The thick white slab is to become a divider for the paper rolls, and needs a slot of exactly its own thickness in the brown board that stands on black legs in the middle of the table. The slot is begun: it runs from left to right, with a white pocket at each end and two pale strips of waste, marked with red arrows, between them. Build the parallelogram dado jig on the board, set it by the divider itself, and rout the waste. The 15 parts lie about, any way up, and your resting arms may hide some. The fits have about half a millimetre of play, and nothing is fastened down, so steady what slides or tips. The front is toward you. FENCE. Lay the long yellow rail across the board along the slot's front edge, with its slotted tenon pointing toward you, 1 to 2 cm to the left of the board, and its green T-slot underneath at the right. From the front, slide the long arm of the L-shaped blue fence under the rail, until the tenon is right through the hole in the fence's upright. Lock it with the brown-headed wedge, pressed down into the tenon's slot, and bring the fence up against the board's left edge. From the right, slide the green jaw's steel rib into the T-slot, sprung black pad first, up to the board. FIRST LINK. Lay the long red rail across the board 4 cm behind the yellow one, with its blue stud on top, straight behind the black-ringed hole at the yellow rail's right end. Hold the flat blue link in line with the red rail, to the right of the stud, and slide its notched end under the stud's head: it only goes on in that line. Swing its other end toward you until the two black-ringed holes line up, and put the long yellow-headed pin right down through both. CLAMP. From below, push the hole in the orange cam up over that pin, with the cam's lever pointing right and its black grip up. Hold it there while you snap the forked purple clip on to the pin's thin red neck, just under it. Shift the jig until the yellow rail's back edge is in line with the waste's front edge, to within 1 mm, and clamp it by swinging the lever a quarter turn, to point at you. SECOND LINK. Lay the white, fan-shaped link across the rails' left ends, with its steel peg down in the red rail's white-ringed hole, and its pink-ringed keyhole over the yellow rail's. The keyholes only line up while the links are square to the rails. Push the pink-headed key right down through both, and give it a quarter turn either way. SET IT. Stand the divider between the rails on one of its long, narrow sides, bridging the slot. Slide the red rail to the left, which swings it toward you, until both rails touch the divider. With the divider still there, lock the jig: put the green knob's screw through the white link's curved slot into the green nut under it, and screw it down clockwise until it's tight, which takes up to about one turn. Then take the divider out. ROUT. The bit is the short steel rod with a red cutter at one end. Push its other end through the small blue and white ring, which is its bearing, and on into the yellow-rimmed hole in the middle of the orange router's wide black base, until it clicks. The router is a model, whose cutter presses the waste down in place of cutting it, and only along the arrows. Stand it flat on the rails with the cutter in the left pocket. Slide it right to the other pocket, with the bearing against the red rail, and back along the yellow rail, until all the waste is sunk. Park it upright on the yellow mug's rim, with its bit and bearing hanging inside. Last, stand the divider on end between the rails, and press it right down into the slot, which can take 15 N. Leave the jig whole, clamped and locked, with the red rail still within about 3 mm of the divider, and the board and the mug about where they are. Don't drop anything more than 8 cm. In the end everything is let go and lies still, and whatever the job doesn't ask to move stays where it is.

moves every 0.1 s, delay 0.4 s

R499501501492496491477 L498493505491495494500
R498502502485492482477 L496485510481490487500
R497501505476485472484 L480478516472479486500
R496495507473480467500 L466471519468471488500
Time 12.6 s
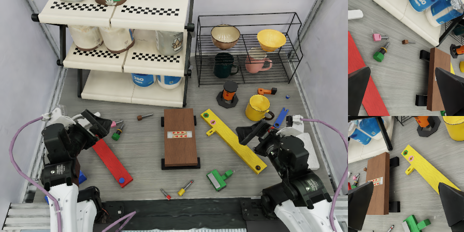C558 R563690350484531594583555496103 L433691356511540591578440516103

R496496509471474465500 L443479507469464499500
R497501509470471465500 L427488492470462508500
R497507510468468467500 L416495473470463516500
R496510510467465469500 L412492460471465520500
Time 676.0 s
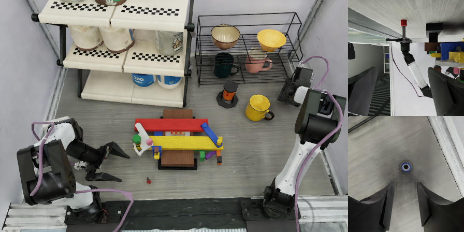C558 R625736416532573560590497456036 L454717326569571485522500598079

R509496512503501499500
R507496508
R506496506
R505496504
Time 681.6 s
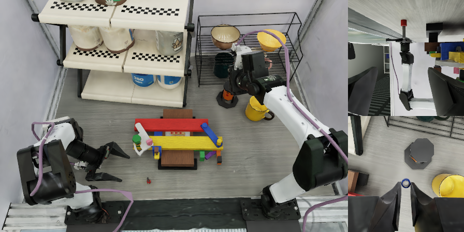C558 R549690398482565573597499526014 L454717326569571485522500598080

R444523440497477490490
R448523437499477489490
R452524435499478489490
R457524432500478489490
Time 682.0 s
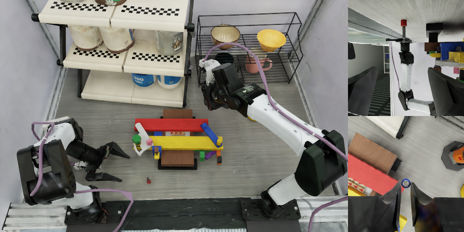C558 R525693382465568564586497550014 L454717326569571485522500598080

R461523430501478490490
R466524428501479490490
R469523426502480491490
R471522426502482493490
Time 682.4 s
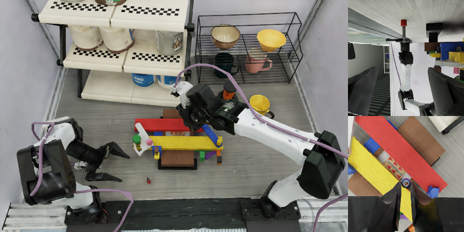C558 R506697362453571553570494571014 L454717326569571485522500598080

R473523425502484494490
R470525439501493497490
R465526454500501500490
R459529489497516504490
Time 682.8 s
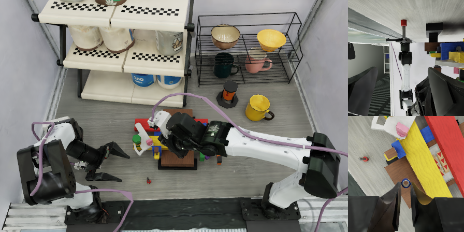C558 R493700337444573540548490587014 L454717326569571485522500598080

R454526515496527508490
R458524526497527510490
R464524525499523511490
R478528519500515508490
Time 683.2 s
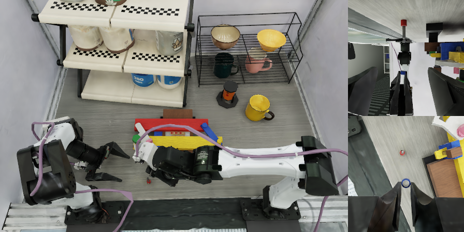C558 R485705316440574531536490593014 L454717326569571485522500598080

R487531513501510505490
R495529508502506501490
R500525506502505499490
R500518506503504498490
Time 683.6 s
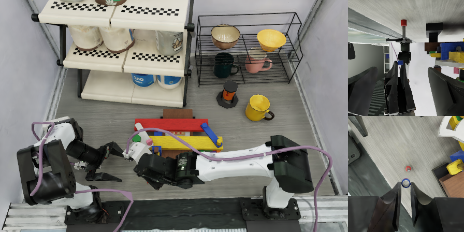C558 R474713319442572539554498584014 L454717326569571485522500598080

R501515506503504498490
R503516505503503496490
R504517504502503496490
R505517503502502495490
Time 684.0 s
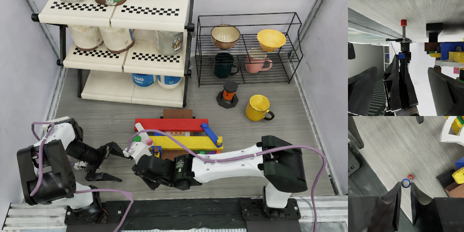C558 R471716321440569541558502582014 L454717326569571485522500598080

R504512502501501497490
R502505501
hold
R499498499
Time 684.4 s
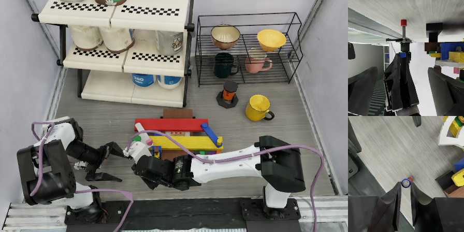C558 R471718322441569543559500581014 L454717326569571485522500598080

R499498499
hold
hold
hold
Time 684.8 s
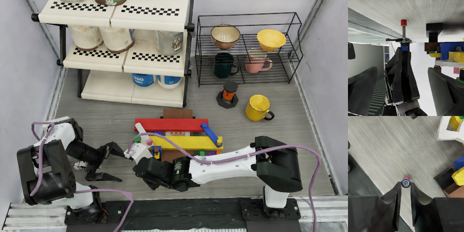C558 R472721322444570544560498580014 L454717326569571485522500598080

R501500499
R501501499
R502503498
R503504498
R502502498
hold
R499497500
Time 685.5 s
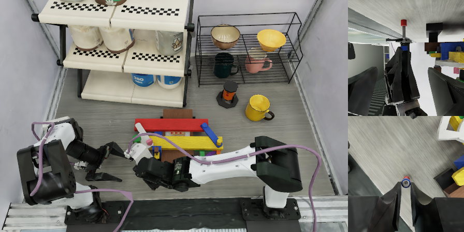C558 R472721322444570544560498580014 L454717326569571485522500598080

R498496500
R499496500
R499497500
R499497500
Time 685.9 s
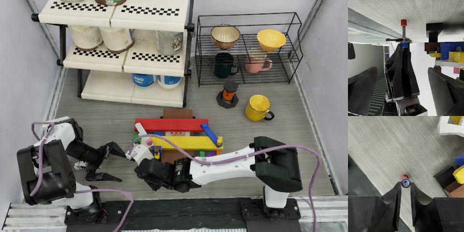C558 R473723322444570544560498580014 L454717326569571485522500598080

R499497500
R499497499
R499497499
R499497500
R500497500
R500497500
R499498500
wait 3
R499502499
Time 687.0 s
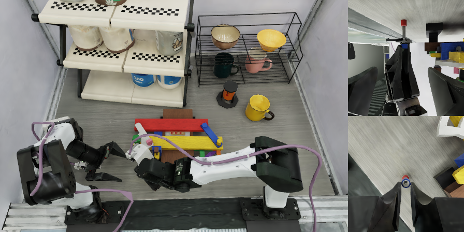C558 R473722322443570544560498580014 L454717326569571485522500598080

R499504498
R499506498
R499508499
R500510499
R501514499
R502517498
R502520498
R502518498
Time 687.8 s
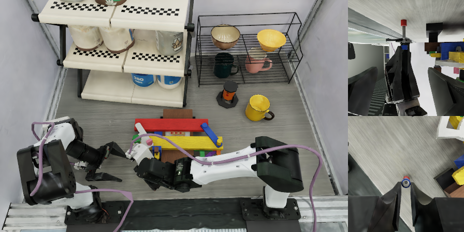C558 R473721322442569544560499580014 L454717326569571485522500598080

R502517498499500497490
R502516498499500496490
R502515498500500496490
R502515498500500497490
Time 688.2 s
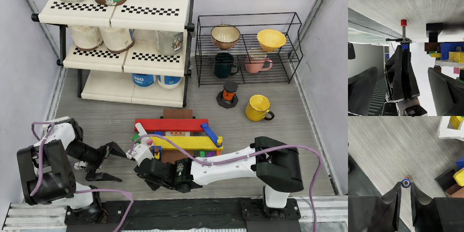C558 R472722322441568544560500580014 L454717326569571485522500598080

R502513498500500497490
R503513498499500496490
R506514498499500495490
R508514497499500495490
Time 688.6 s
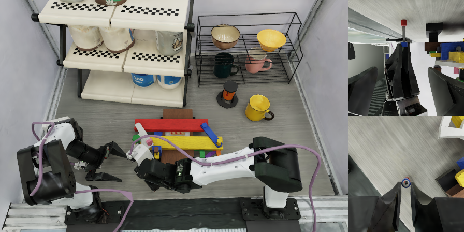C558 R472723322441568544560500580014 L454717326569571485522500598080

R509514497499500494490
R510513496499499493490
R510513496499499493490
R511513497498499493490
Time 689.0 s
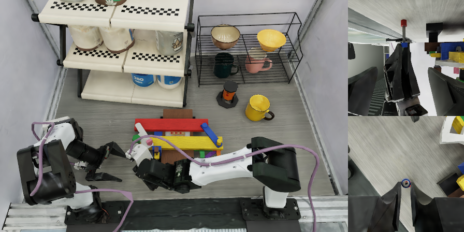C558 R470723323440566545561501579014 L454717326569571485522500598080

R510513497498499494490
R510513497498499494490
R510509497498499494490
R510506497499499495490
